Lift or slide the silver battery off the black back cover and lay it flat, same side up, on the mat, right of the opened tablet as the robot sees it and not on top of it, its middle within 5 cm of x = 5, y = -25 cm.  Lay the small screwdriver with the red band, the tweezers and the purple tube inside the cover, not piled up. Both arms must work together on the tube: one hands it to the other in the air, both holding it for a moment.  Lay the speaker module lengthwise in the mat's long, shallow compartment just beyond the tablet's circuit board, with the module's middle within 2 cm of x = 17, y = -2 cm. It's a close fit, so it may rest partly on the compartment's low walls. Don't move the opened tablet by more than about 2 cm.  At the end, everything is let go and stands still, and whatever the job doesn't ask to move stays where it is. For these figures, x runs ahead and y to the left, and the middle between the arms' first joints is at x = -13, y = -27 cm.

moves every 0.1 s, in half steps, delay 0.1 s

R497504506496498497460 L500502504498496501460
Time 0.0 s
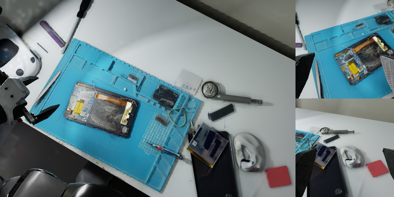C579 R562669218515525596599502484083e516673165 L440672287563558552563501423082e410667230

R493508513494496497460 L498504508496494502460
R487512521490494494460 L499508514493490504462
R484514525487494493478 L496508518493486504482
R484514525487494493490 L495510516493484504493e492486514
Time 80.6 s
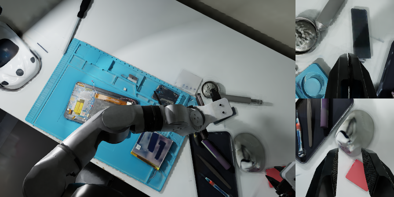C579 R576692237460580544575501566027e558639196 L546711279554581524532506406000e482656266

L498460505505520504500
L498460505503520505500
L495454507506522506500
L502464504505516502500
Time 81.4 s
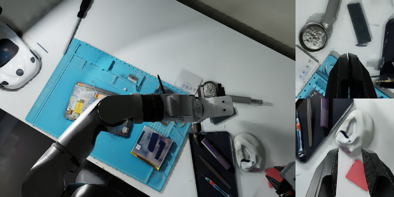C579 R576692237460580544575501566027e558639196 L541703280546588513508511401000e481646269

L500466509505516502500
L504466511506514499500
L507470508505512497500
L511476508504506495500
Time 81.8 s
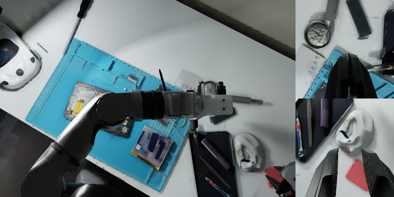C579 R576692237460580544575501566027e558639196 L539701281543590511501511401000e481643270

L516476507505504493500
L517478506504502491500
L516478509504500491500
L516478509504500491500
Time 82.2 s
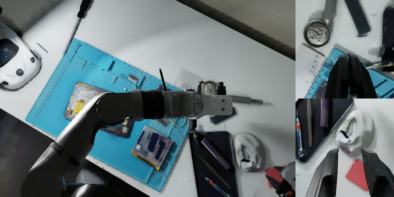C579 R576692237460580544575501566027e558639196 L539700281543590510500512401000e481642270

L517478506504500491500
L515482506502500492500
L511488503
L507494501
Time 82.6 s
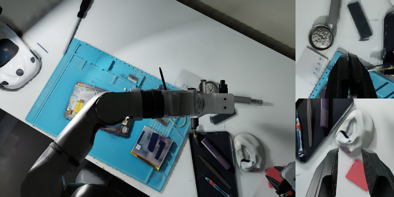C579 R576692237460580544575501566027e558639196 L541698282546588512500513401000e481642270

L502496499
hold
hold
hold
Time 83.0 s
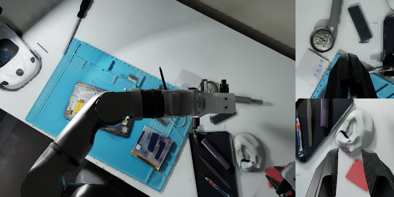C579 R576692237460580544575501566027e558639196 L541698282546588512500513401000e481642270

hold
L504504498499498498540
L507508496500496496540
L514514492499490489533
L518520488494488485513
